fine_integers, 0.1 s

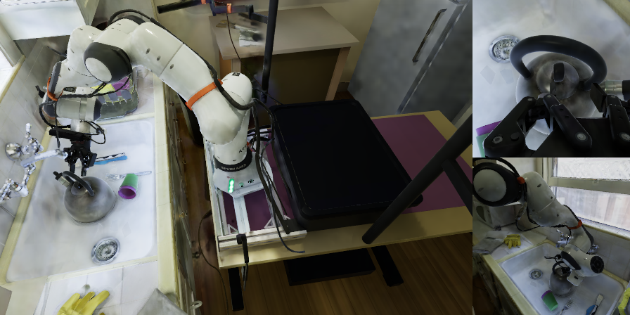R 610 -170 178, 29 63 -73, 91 -42 -1, 52. Camera 81 607 1058, -11 -64 -76, -99 17 0
61016,-17033,17850,-21909,-13907,-8678,5169

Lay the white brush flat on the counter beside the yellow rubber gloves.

60192,-20174,19419,-23742,-12285,-7858,5186
